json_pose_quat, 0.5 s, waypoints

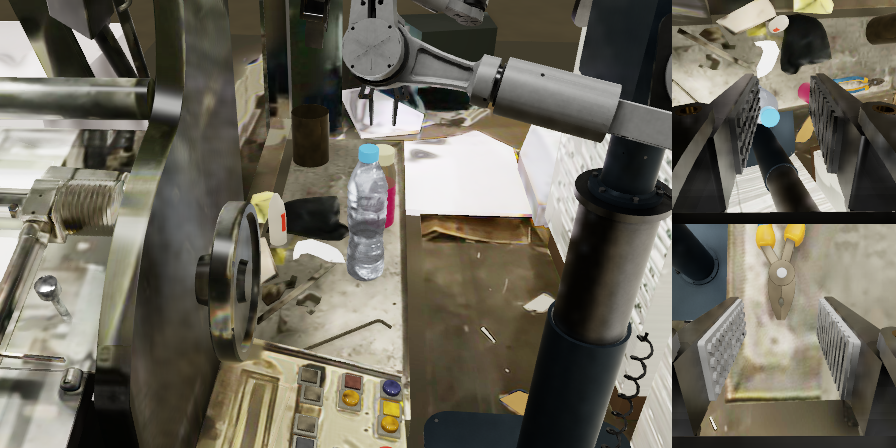R 357 -350 79, 0 43 -90, 100 0 0, 40. L 458 129 423, 10 -30 -95, -9 -95 29, 28. Camera 381 1021 699, 5 -84 -55, -100 -6 0
{"right": {"position": [0.357, -0.350, 0.079], "rotation": [0.156, -0.689, -0.690, -0.158], "gripper": 0.040}, "left": {"position": [0.458, 0.129, 0.423], "rotation": [0.150, 0.986, -0.037, 0.056], "gripper": 0.028}}

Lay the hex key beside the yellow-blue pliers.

{"right": {"position": [0.357, -0.383, 0.110], "rotation": [0.152, -0.691, -0.689, -0.154], "gripper": 0.042}, "left": {"rotation": [0.151, 0.986, -0.036, 0.056], "gripper": 0.029}}
